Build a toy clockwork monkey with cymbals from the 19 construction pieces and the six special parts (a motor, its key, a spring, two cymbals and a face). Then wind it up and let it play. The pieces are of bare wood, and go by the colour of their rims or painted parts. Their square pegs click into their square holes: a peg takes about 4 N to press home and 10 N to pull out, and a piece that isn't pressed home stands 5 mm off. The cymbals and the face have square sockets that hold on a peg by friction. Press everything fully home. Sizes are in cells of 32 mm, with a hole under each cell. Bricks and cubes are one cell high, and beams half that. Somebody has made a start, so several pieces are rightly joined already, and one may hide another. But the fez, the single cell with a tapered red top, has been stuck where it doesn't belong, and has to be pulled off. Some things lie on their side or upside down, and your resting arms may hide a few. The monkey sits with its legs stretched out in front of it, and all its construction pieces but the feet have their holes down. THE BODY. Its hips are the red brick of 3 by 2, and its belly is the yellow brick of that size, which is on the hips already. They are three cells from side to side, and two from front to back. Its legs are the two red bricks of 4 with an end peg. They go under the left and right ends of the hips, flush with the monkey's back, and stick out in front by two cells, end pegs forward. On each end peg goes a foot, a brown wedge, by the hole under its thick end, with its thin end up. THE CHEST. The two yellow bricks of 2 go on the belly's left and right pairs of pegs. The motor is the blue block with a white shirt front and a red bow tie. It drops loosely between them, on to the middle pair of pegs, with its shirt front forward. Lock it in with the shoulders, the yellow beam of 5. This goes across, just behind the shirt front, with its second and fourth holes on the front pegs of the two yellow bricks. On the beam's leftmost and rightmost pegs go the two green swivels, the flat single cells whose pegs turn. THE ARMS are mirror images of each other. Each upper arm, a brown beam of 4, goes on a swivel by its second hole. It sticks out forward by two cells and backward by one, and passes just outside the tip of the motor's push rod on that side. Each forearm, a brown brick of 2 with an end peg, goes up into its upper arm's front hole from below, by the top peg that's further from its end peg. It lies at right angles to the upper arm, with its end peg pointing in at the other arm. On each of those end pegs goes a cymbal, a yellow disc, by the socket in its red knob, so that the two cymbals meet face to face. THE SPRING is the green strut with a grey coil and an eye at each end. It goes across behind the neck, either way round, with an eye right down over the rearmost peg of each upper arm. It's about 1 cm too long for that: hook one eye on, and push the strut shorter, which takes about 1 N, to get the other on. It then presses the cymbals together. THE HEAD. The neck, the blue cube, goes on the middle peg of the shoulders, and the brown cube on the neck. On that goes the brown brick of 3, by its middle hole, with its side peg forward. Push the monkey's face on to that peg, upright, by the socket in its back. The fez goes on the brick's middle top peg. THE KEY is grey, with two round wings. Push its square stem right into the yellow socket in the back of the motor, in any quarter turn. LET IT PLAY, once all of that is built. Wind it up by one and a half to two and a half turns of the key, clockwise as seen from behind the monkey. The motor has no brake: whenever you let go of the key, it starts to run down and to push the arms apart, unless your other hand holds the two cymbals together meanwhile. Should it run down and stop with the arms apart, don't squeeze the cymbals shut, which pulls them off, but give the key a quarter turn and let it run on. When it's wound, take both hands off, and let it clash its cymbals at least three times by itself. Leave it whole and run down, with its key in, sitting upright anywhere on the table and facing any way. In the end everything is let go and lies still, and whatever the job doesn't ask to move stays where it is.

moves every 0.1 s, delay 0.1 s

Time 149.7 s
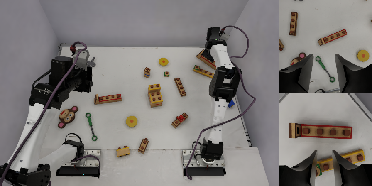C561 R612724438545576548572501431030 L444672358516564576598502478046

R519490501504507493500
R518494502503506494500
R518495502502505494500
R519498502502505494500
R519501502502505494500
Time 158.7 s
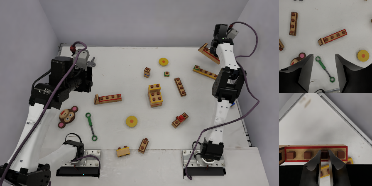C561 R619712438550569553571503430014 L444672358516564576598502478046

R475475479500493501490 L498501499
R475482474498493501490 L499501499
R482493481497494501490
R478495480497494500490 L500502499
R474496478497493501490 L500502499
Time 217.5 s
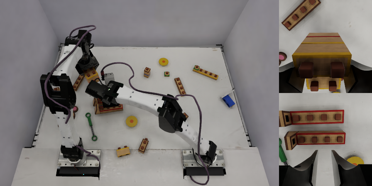C561 R466723357491586550599500517027 L432712401478593530582501557064

R502502504
R503502503
R504502502
R505502502
R504502502
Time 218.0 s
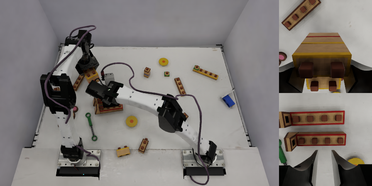C561 R466723358491586550599500517027 L432712401478593530582501557064

R503502501
hold
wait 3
R497506502500500501500
R494512506501500503500
R495517507
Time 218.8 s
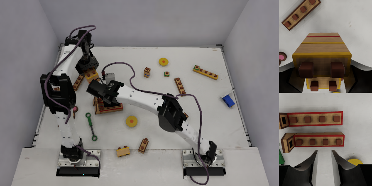C561 R466725358491586550599500517027 L432712401478593530582501557064

R496518507501500502500
R496513508
R495507507
R496508506501500501500
R498510504
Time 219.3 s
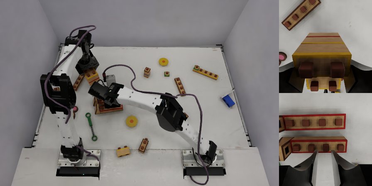C561 R466730359491586550598501517027 L432712401478593530582501557064

R499511504
R500513504499501499500
R503515503
R502512503
R501509502
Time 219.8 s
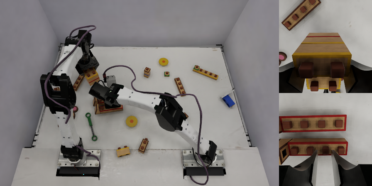C561 R467732360491586550599500517027 L432712401478593530582501557064

R500507502
R499507501
R500507501
R500507501
R500507501
R500506501500500499473
R500504501500500499473
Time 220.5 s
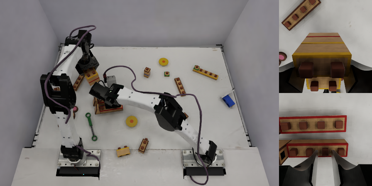C561 R466734360492587549599500517017 L432712401478593530582501557064

R500501501500500500484
R500500501500500500487
R500500501500500500487
R500500501500500500487
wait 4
R500498500
R500496500
R499495498
R498493496500499500490
R497493494
R496493493500498501490
R496493491
R496494489
R496495489500497500490
R498496490
R498496491
R498496491
R498496491
R498496491
R498496491
R498496491
R498496492
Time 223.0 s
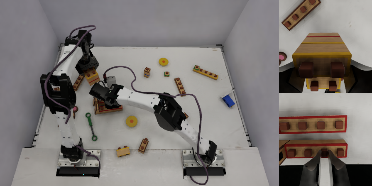C561 R466734360491586550598500517013 L432712401478593530582501557064

R498496492
R498496492
R499496493
R499497495
R501497498
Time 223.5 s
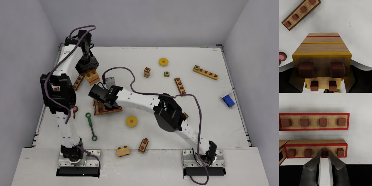C561 R466734358491586550598499520014 L432712401478593530582501557064

R501497500
R502497501
R502497501
R502497502
R502497502
R502497503
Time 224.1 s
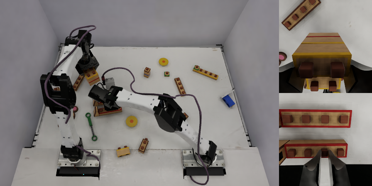C561 R466734357490587549598499521014 L432712401478593530582501557064

R501497503
R501497503
R501497504
R501497504
R501497504
R500497504
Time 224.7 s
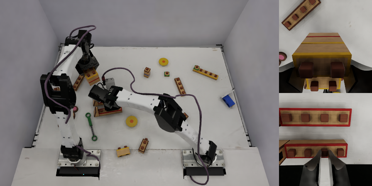C561 R466734357491587548598499520014 L432712401478593530582501557064

R500497505
R499496505
R499496504
R499496504
R499496504
R499496504
R499496504
R499496504
R499496504
R499496504
R499496504
R499497504
R498497504
R498497504
R497497504
R497498503
